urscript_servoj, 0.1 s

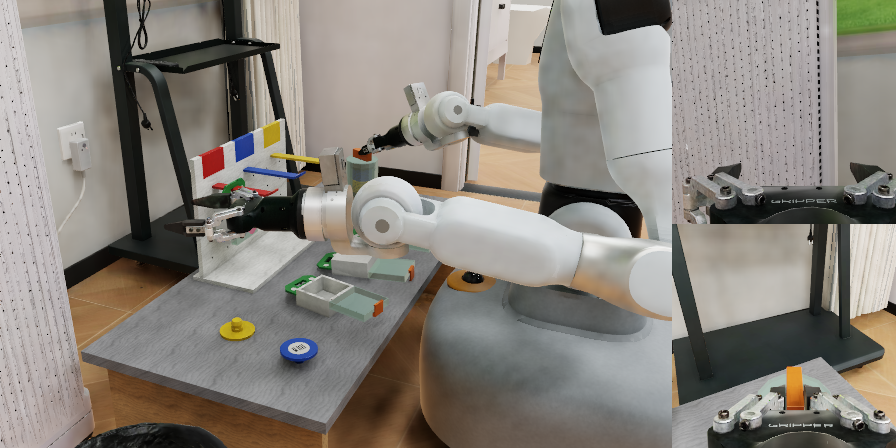R joints -65 69 5 113 46 -26 69, 527 -284 419, 77 -43 -47, -48 -87 0, 16. L joints 83 -73 -48 -114 -20 13 -5, 533 439 524, 97 25 -5, 24 -97 -3, 101. Camera -23 1165 877, 36 -85 -38, -92 -39 0
servoj([-1.1390, 1.2083, 0.0906, 1.9763, 0.8064, -0.4513, 1.1958]) # right
rq_move(215) # right
servoj([1.4546, -1.2665, -0.8465, -1.9831, -0.3431, 0.2245, -0.0905]) # left
rq_move(0) # left

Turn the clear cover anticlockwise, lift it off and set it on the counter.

servoj([-1.1736, 1.1262, 0.1098, 2.0083, 0.8398, -0.4563, 1.0924]) # right
rq_move(250) # right
servoj([1.4692, -1.2778, -0.8215, -2.0543, -0.3432, 0.3470, -0.1225]) # left
